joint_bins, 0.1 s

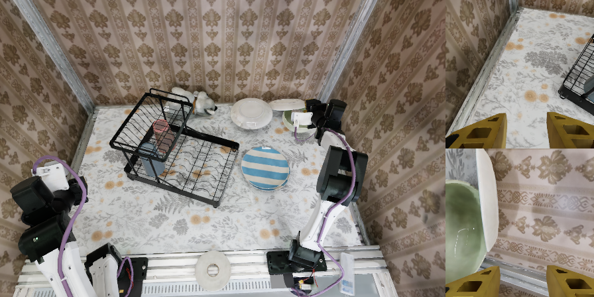R joints -19 114 79 13 -27 -103, 564 -425 177, 93 15 -34, 34 8 94, 34. L joints 32 34 54 -54 12 8, 197 385 270, 80 25 -55, 30 -95 0, 30. Camera -136 -34 924, 56 -3 -83, -4 -100 1

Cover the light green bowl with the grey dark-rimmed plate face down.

129 131 129 133 129 129 130 128 128 128 128 128 128 78
